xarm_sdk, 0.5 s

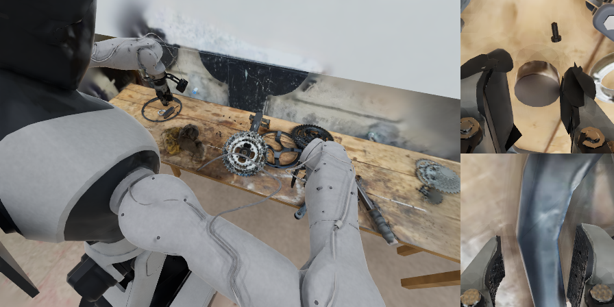R 385 -483 17, 23 -14 -96, -29 -95 7, 41. L 463 321 27, 1 0 -100, -88 -48 0, 25. Camera -41 -411 658, 51 34 -79, 55 -83 -1
right.set_servo_cartesian([384.5, -482.6, 17.4, 176.0, -15.0, -16.0])
right.set_gripper_position(287)
left.set_servo_cartesian([463.5, 321.2, 27.4, -179.8, -0.3, -61.6])
left.set_gripper_position(178)

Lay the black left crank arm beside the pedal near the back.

right.set_servo_cartesian([385.3, -482.8, 15.1, 176.0, -15.2, -16.1])
right.set_gripper_position(0)
left.set_servo_cartesian([463.2, 323.4, 17.6, -179.8, -0.3, -61.4])
left.set_gripper_position(284)
